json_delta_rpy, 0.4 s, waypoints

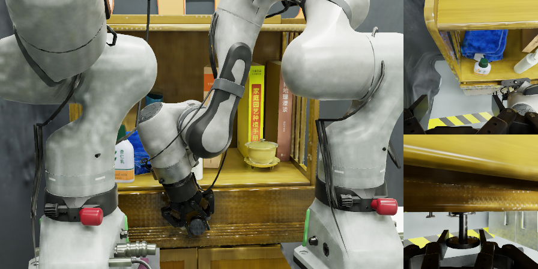R 392 3 -96, 24 -34 -91, 0 -94 35, 45. L 351 274 391, 49 0 -87, -5 -100 -2, 88. Camera -813 103 416, 97 -9 -22, -9 -100 0

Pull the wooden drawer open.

{"right": {"position": {"x": -91.3, "y": 0.6, "z": 0.1}, "rotation": {"roll": 0.6, "pitch": 1.6, "yaw": -0.5}, "grip": 0.05}}
